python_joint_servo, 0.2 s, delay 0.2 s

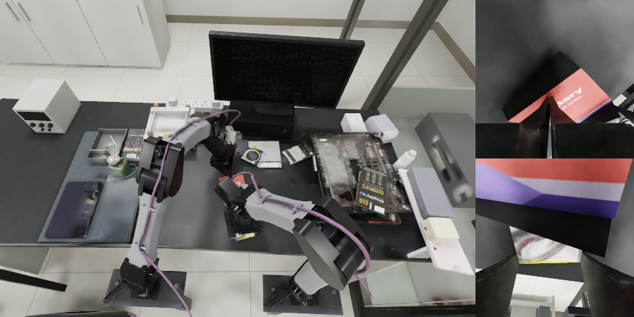R joints 46 90 47 -40 5 31, 166 -56 18, 14 2 -99, 24 -97 1, 65. L joints -19 136 111 -62 33 3, 376 3 38, -15 -53 -84, -34 -77 55, 0. Camera -90 -34 834, 56 1 -83, 3 -100 1
right.servo_j([0.797, 1.579, 0.821, -0.693, 0.087, 0.549])
right.gripper.move(0.065)
left.servo_j([-0.330, 2.378, 1.930, -1.088, 0.582, 0.048])
left.gripper.move(0.000)

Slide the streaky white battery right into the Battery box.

right.servo_j([0.775, 1.608, 0.847, -0.689, 0.072, 0.508])
right.gripper.move(0.055)
left.servo_j([-0.335, 2.403, 1.895, -1.075, 0.523, 0.054])
